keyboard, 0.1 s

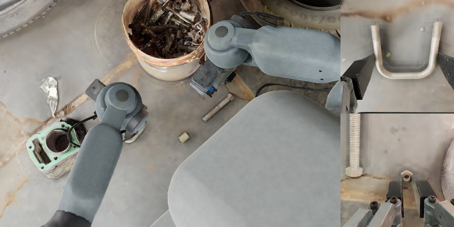R 113 1428 320, -1 100 0, -78 -1 63, 14. L -104 1431 191, 0 100 -1, 64 1 77, 74. Camera 1445, 0 99 16, 100 0 0

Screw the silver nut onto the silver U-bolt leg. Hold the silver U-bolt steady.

R> d2 r11 s4 q1 j1 x14 L> d1 r9 w1 i2 e3 j2 x41
